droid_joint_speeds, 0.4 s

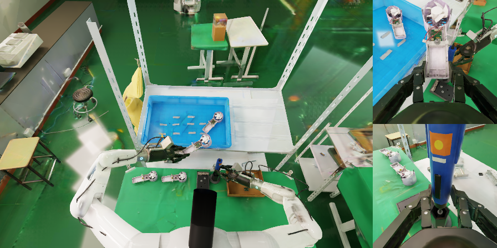R joints 59 -34 -49 57 -25 -54 -20, 495 -169 161, 56 74 -37, 80 -60 1, 34. L joints -109 36 54 -79 59 68 -47, 489 37 388, 34 -83 -45, -91 -41 6, 40. Camera -78 49 1335, 63 -1 -78, -1 -100 1

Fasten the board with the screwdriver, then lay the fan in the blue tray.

[-0.01, -0.07, 0.01, -0.13, 0.00, -0.06, -0.07, 1.00, -0.24, 0.28, 0.20, 0.03, 0.44, -0.24, -0.48, 1.00]
